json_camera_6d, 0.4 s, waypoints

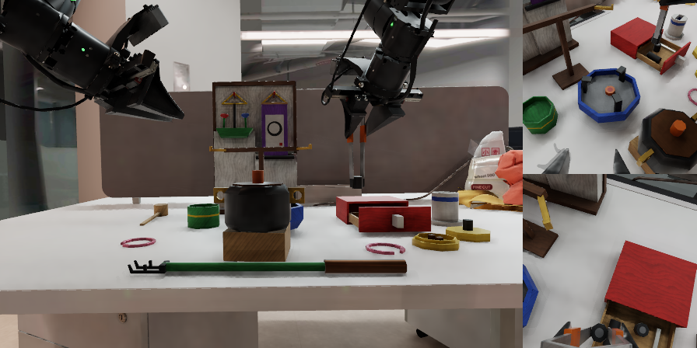R 166 -75 566, -19 67 72, 96 -3 29, 30. L -125 -83 440, 65 39 65, 70 1 -71, 28. Camera 118, -2 -100 -3
{"right": {"position": [0.166, -0.075, 0.566], "rotation": [-0.216, -0.740, 0.638, 0.958, -0.032, 0.286], "gripper": 0.030}, "left": {"position": [-0.125, -0.083, 0.440], "rotation": [0.282, -0.921, 0.268, 0.702, 0.008, -0.713], "gripper": 0.028}}

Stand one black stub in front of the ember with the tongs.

{"right": {"position": [0.108, -0.090, 0.569], "rotation": [-0.244, -0.725, 0.645, 0.945, -0.030, 0.324], "gripper": 0.019}, "left": {"position": [-0.125, -0.083, 0.441], "rotation": [0.283, -0.921, 0.268, 0.702, 0.008, -0.712], "gripper": 0.028}}
